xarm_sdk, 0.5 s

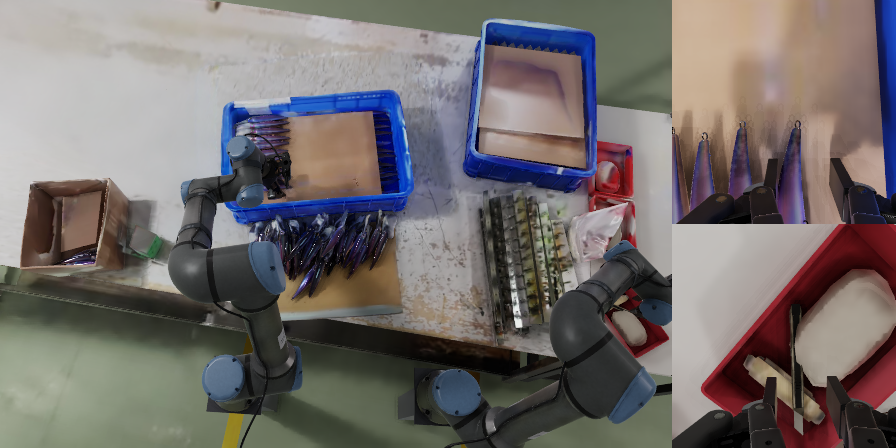R 293 -883 92, 0 1 -100, -95 31 0, 35. L 621 224 89, 7 -29 -96, -99 -13 -3, 37. Camera -122 2 1629, 38 2 -93, 6 -100 0
right.set_servo_cartesian([292.6, -882.6, 91.8, 180.0, 0.3, -108.2])
right.set_gripper_position(343)
left.set_servo_cartesian([621.0, 224.4, 88.9, -177.9, -17.1, -82.9])
left.set_gripper_position(358)

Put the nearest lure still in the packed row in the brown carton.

right.set_servo_cartesian([292.5, -882.6, 92.0, 180.0, 0.3, -108.2])
right.set_gripper_position(341)
left.set_servo_cartesian([618.7, 240.3, 90.1, -178.0, -16.8, -86.0])
left.set_gripper_position(3)
